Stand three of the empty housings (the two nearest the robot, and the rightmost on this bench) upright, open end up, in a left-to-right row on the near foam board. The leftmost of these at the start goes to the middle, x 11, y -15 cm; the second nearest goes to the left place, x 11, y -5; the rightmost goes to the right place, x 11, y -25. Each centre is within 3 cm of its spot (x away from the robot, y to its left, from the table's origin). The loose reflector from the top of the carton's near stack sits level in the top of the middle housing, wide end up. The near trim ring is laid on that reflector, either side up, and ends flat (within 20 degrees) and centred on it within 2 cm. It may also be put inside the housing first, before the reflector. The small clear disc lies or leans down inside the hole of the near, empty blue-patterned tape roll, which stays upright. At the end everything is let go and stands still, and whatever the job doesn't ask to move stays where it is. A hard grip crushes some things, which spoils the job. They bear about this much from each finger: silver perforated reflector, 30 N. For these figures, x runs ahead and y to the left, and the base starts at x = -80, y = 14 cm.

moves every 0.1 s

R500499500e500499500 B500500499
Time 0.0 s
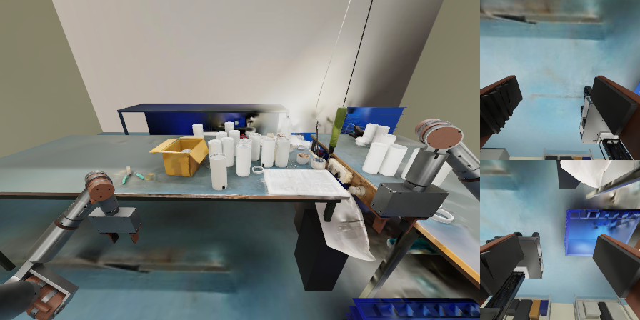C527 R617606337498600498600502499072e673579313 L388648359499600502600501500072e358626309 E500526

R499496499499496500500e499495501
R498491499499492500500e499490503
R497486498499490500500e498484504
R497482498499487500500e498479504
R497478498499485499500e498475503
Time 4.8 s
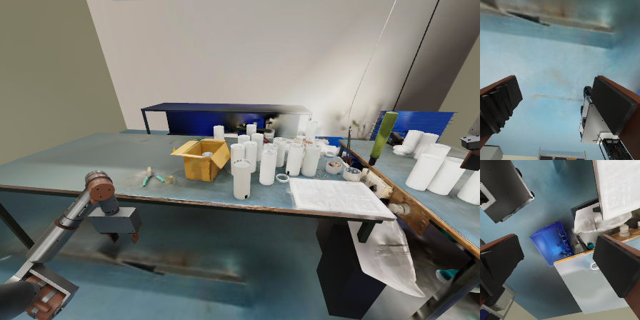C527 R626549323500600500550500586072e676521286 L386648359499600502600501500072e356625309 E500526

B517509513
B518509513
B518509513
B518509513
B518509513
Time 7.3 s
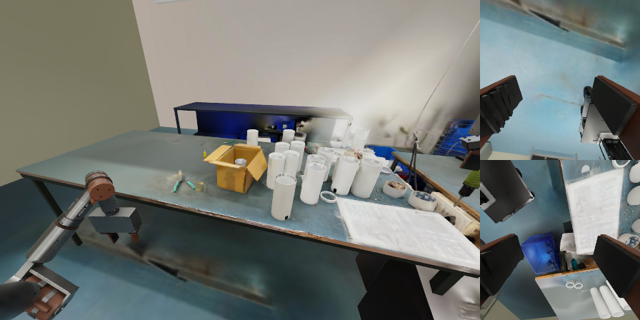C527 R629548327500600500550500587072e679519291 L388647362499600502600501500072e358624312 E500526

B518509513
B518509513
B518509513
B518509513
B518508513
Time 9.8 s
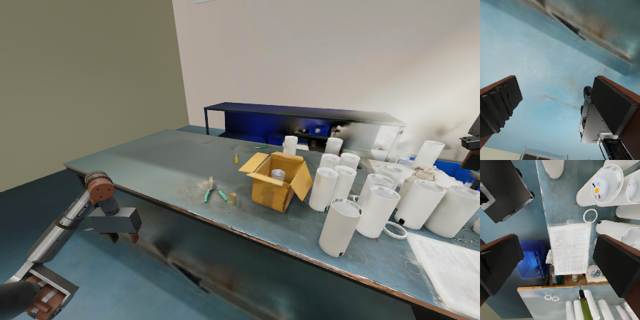C526 R624547323500600500551500586072e674518286 L384646362499600502600501499072e354623312 E500526

B518509513
B518509513
B518509513
B518508513
B518508513
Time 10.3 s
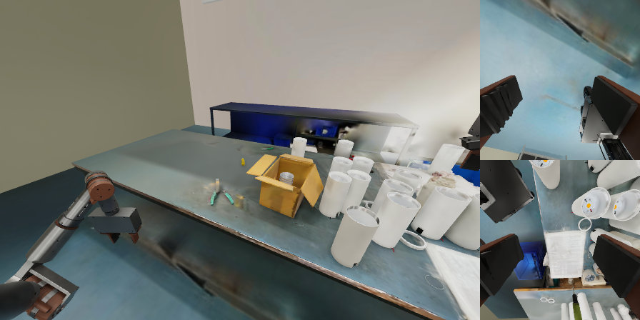C527 R625547325500600500550500587072e676518289 L385646360499600502600501501072e355623309 E500526

B518508513
B518509513
B518509513
B518509513
B518509513
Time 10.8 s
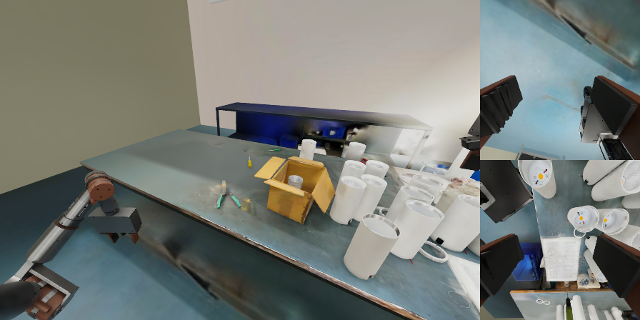C527 R626544323500600500550500586072e676515286 L386643360499600502600501500072e356620309 E500526

B518508513
B518508513
B518508513
B518509513
B514507510
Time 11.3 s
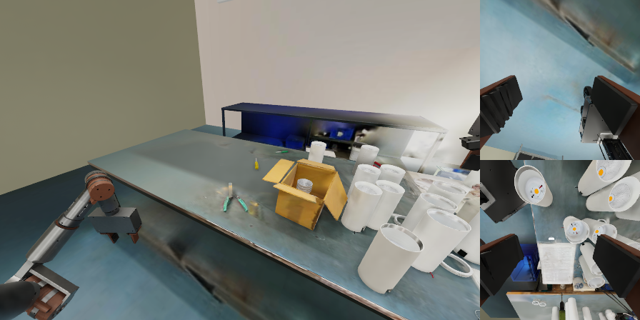C526 R624546323500600500550500586072e675518286 L384645359499600502600501500072e354623309 E500526

B509505507
B505502504
hold
hold
hold
hold
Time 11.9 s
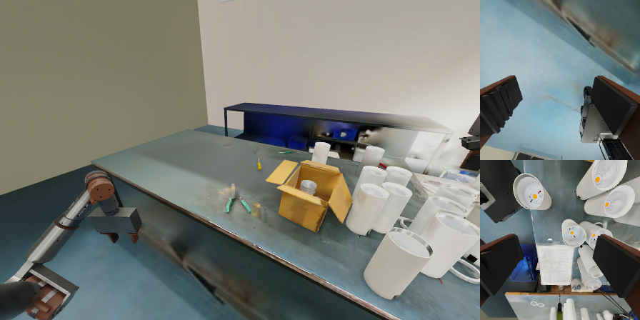C526 R627547324500600500549500587072e677518287 L386646358499600502600501501072e356623307 E495527

E228540
E228540
E274515
E345501
E417500
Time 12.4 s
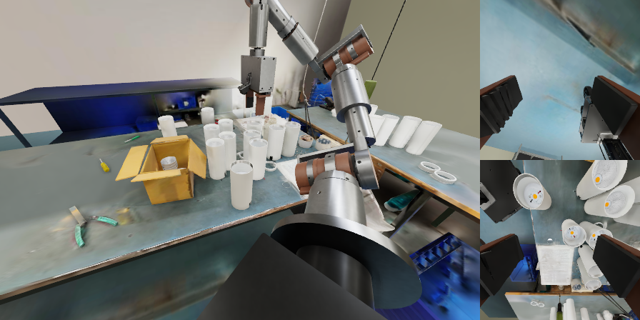C535 R510541388500600500467500594072e571513402 L326640229498600501565501576072e345618174 E449534

E479500
hold
hold
R501501501e502500500
R502502502501500500500e505500499
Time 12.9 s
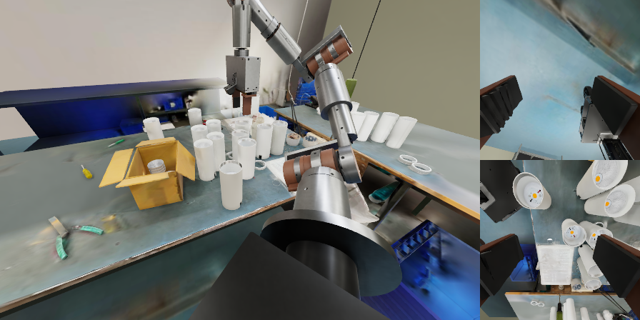C535 R501543387500600500459500591072e561515406 L332642212498600500558501581072e356620159 E446534

R505504503503500500500e509499498
R508507504504501500500e514498497
R510510506505501500500e518498496
R512512508505501499500e521498495
R515515509505501499500e524499494
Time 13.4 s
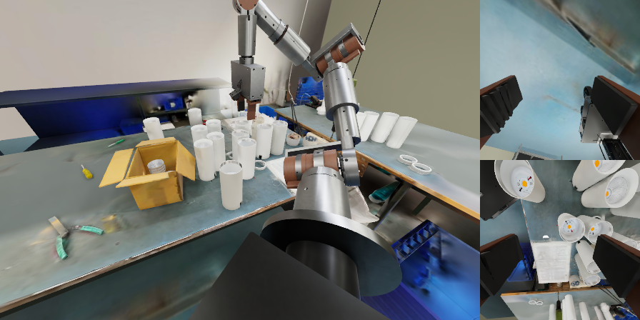C535 R506549390501600508460493591072e569514404 L332642212498600500558501581072e356620159 E446534

R518517510505501499500e528500493
R521520511505502499500e530501492
R523523512505502499500e532504491
R524525512504502499500e533506491
R526529512503502499500e534508490
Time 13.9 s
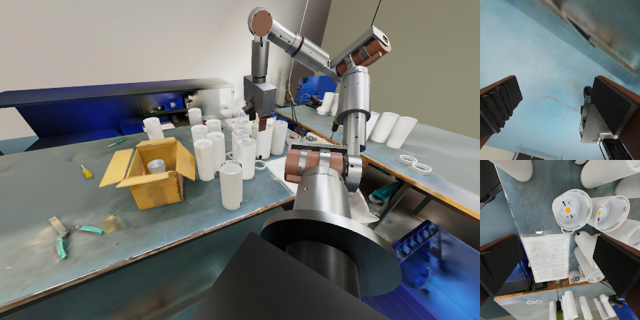C535 R518561397504599516462486592072e585515400 L332642212498600500558501581072e356620159 E446534

R527531510503501499500e535511490
R528534509e533514490
R527536507500501500500e533516490
R526537504499502500500e531518490
R524538500497501500500e528520491
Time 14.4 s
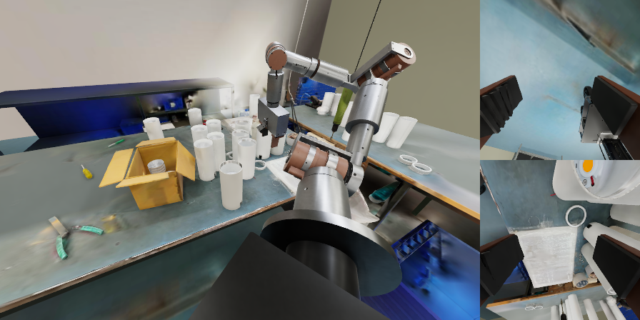C535 R532581400506598517464486592072e603523394 L332642212498600500558501581072e356620159 E446534

R521539497496500500500e526522491
R519540495496499501500e524523491
R516539492496499502500e523524491
R513537490495499502500e519524493
R510534488495498502500e515522494
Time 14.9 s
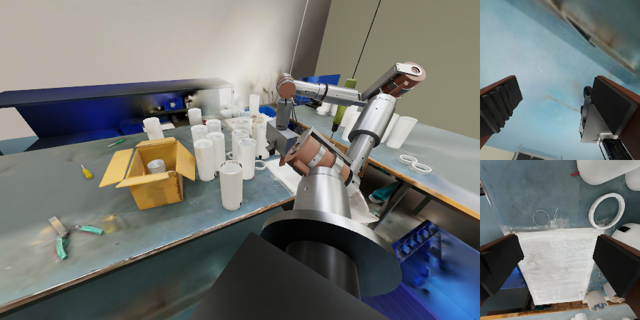C535 R541602396503600508462493592072e615535390 L332642212498600500558501581072e356620159 E446534

R508531487495499502500e513520495
R506527487495499501500e510519496
R503522489496498502500e507517498
R502518490496498502500e506513497
R501513492497499501500e504509499
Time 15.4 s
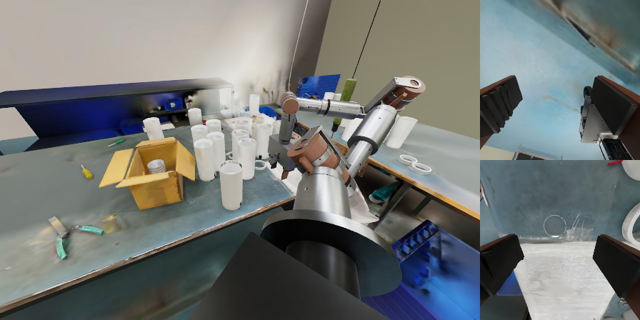C534 R543614390500600501459499591072e620544388 L332642212498600500558501581072e356620159 E446534

R500507495e501506500
R500502499e501502500
hold
hold
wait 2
R500505500500500500474
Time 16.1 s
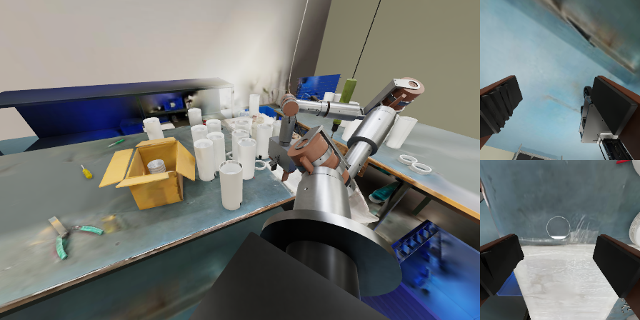C534 R543616389500600500459500591063e620545388 L332642212498600500558501581072e356620159 E446534

R499509500500500500474
R499508499500500500493
R500507499
R500507500
R500506500
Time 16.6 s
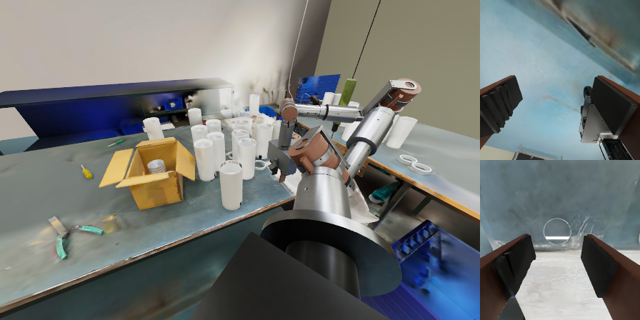C534 R543620389500600500459500591047e620546389 L332642212498600500558501581072e356620159 E446534

R500505500
R500504500
R500504500
R500504500e501495498
R500504500e501494498
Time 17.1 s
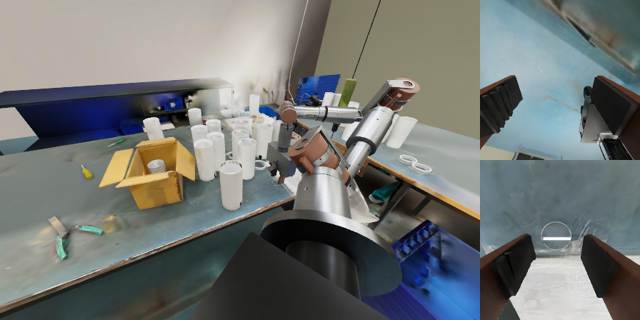C534 R542622389500600500459500591047e620546389 L332642212498600500558501581072e356620159 E446534

R501504500
R500503500
R500503500
R501502500
R500502500
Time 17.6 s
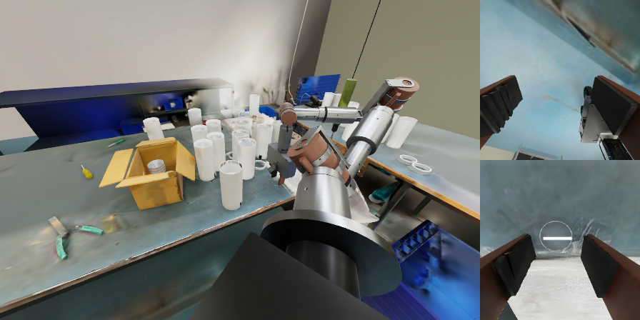C534 R543624390500600500459500591047e620545389 L332642212498600500558501581072e356620159 E446534

R500503500
R500503500
R500502500
R500502500e501494498
R500503500e500493498
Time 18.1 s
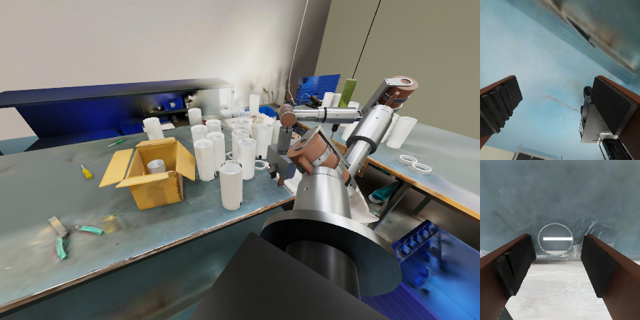C534 R542625390500600500459500591047e619545389 L332642212498600500558501581072e356620159 E446534

R502503499
R501502500
R500502500
hold
hold
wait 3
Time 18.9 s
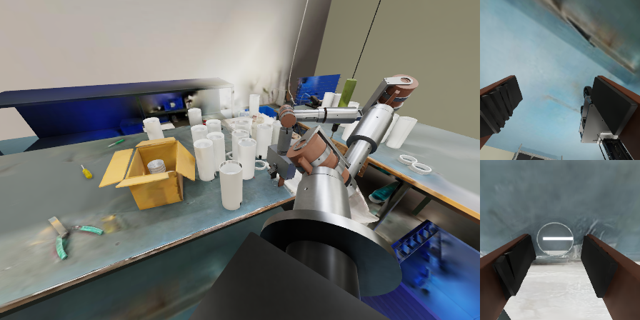C534 R542626390500600500459500591047e619544389 L332642212498600500558501581072e356620159 E446534

R500500500500500500484
R500500500500500500484
R500501500500500500494
R500501500
hold
hold
R500500501500500500506
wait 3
R501490500
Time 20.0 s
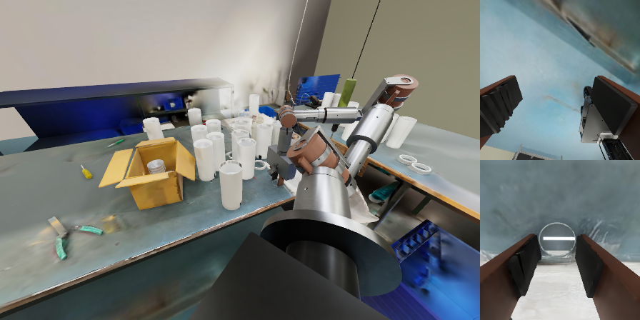C534 R543625389500600500458500591036e620543388 L332642212498600500558501581072e356620159 E446534

R502480501
R511470503
R519464504
R524461505
R527459505
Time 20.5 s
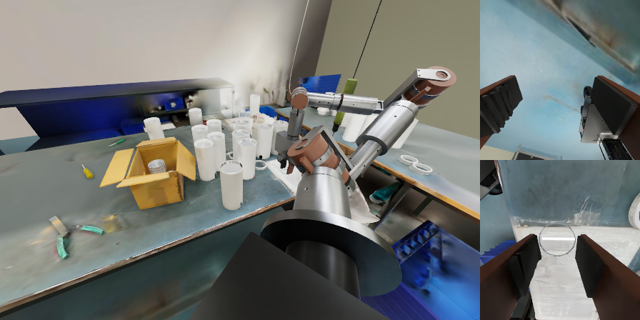C535 R552607390501600499458501591036e626536376 L332642212498600500558501581072e356620159 E446534

R528458505
R528458506
R528458506
R527459505
R527459505
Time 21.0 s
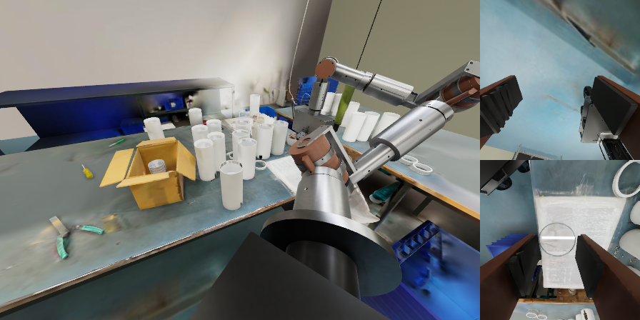C535 R568584393501600499458501591036e633530359 L332642212498600500558501581072e356620159 E446534

R527459505
R524464504
R521468504
R515476504
R511483502
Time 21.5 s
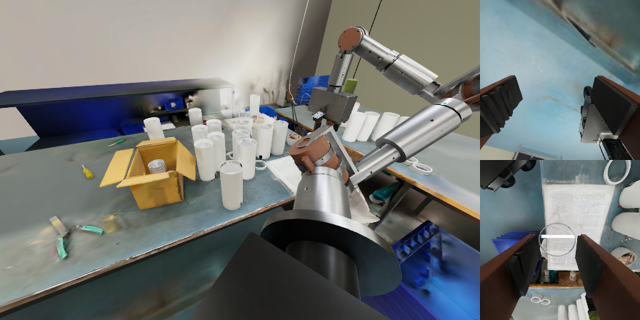C535 R579567395500600500458500591036e634526352 L332642212498600500558501581072e356620159 E446534

R506491501
R501498501
hold
hold
R498500504e499499502
R493499517499501501500e494493511
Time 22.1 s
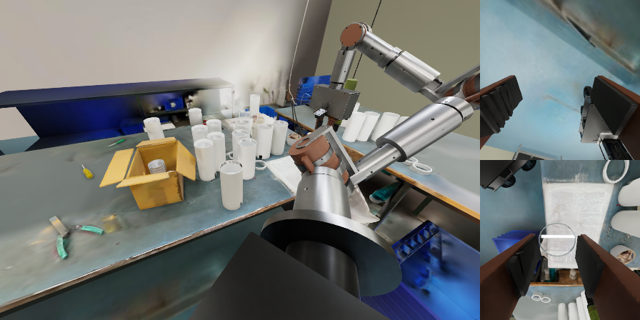C535 R579566397500600500459500591036e632524354 L332642212498600500558501581072e356620159 E446534

R487499534498502502500e486486522
R484503549498504501500e479481532
R484511562498505500500e473481540
R487522572498507499500e468484546
R496533577498510496500e464490549
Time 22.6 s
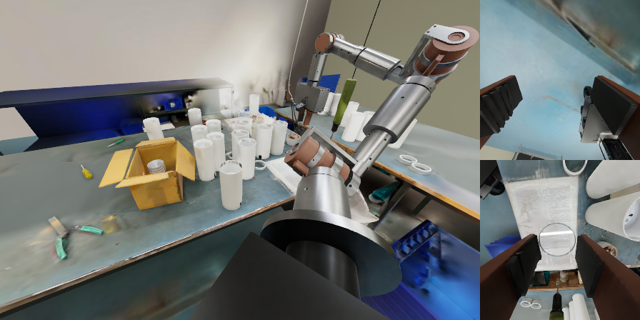C535 R571571430498600498468501595036e619516372 L332642212498600500558501581072e356620159 E446534

R510544578499511493500e463497549
R525553574500511491500e465505546
R541556567501512488500e469511541
R553554556502511486500e473516536
R560546543502509485500e480518528
